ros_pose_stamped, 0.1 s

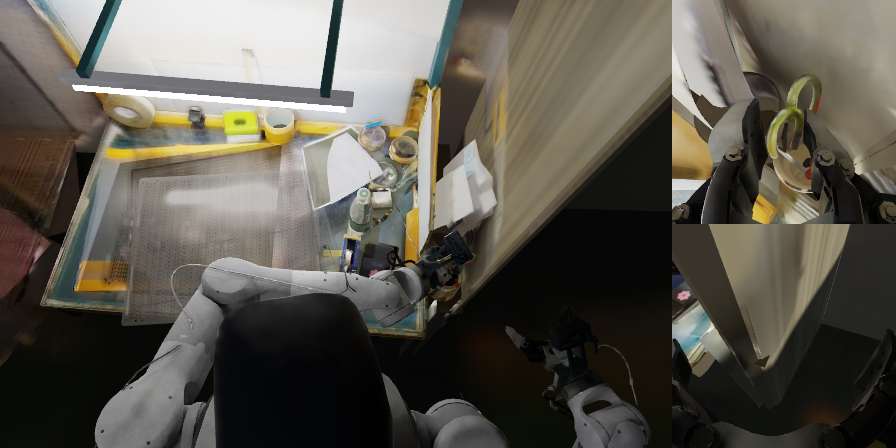R 250 -449 206, 91 35 -25, 35 -94 -2, 126. L 397 -319 149, 55 -75 -38, -83 -53 -15, 27. Camera 17 -46 1160, 41 2 -91, 3 -100 0
right_pose: {position: {x: 0.2495, y: -0.4489, z: 0.2056}, orientation: {x: -0.777, y: -0.135, z: -0.603, w: 0.117}}
right_gripper: {position: 0.1262}
left_pose: {position: {x: 0.3972, y: -0.3190, z: 0.1492}, orientation: {x: 0.709, y: -0.434, z: 0.515, w: 0.211}}
left_gripper: {position: 0.0274}

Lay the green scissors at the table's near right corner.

left_pose: {position: {x: 0.3971, y: -0.3178, z: 0.1717}, orientation: {x: 0.702, y: -0.431, z: 0.525, w: 0.216}}
left_gripper: {position: 0.0000}
